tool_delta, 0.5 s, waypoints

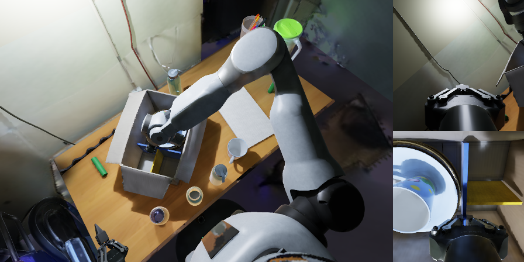R -207 860 285, -34 94 8, -23 0 -97, 7. L -299 672 -26, -57 -10 82, 58 66 48, 0. Camera 963, 0 92 39, 100 0 0

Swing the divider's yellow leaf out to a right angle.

R501500503500500501517 L500500500500500500500
